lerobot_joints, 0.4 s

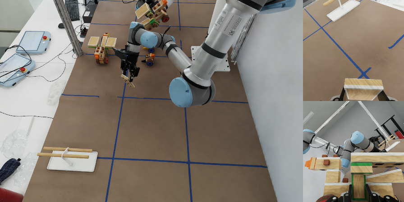R joints 42 -53 62 45 126 71, 432 -91 283, -14 99 -6, 77 7 -64, 31. L joints -42 -124 -96 -72 -92 -100, 564 349 134, 22 46 -86, 73 -66 -17, 63. Camera 385 1124 1007, 2 -57 -82, -100 -4 0
{"right_j1.pos": 41.7, "right_j2.pos": -53.3, "right_j3.pos": 62.2, "right_j4.pos": 44.5, "right_j5.pos": 126.0, "right_j6.pos": 70.6, "right_grip.pos": 35, "left_j1.pos": -41.7, "left_j2.pos": -123.5, "left_j3.pos": -95.9, "left_j4.pos": -72.0, "left_j5.pos": -91.8, "left_j6.pos": -100.4, "left_grip.pos": 72}

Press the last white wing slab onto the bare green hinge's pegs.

{"right_j1.pos": 41.7, "right_j2.pos": -53.3, "right_j3.pos": 62.2, "right_j4.pos": 44.5, "right_j5.pos": 126.0, "right_j6.pos": 70.6, "right_grip.pos": 0, "left_j1.pos": -32.9, "left_j2.pos": -120.7, "left_j3.pos": -102.5, "left_j4.pos": -95.9, "left_j5.pos": -78.8, "left_j6.pos": -63.6, "left_grip.pos": 27}
